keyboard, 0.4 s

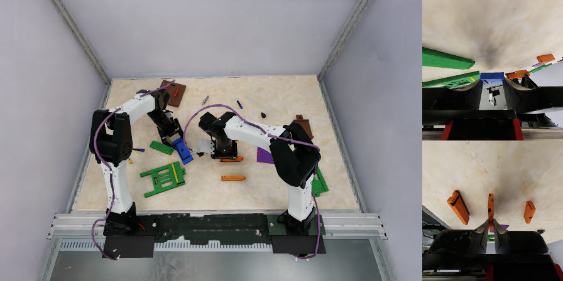R 64 809 364, 2 100 -1, 0 1 100, 10. L -161 811 432, 38 91 -20, 86 -26 45, 46. Camera 862, -2 88 48, 100 3 0

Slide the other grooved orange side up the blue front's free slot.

R> f1 x10 L> x12
